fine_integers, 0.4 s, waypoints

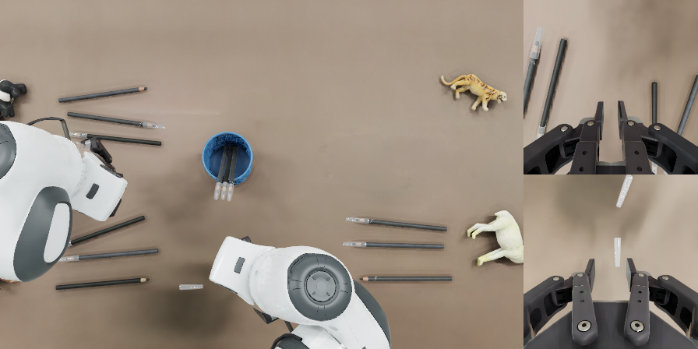R 355 35 62, -8 26 -96, 92 38 3, 39. L 524 262 68, 2 -9 -100, -97 -24 1, 19. Camera 437 13 883, 12 -1 -99, -1 -100 1
35523,3529,6162,-16185,-24266,-2587,3937,52428,26165,6842,24204,-18989,1113,1881

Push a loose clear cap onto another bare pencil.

36271,5198,3258,-15987,-23873,-2549,3978,65548,32530,6203,23164,-19588,1716,1942
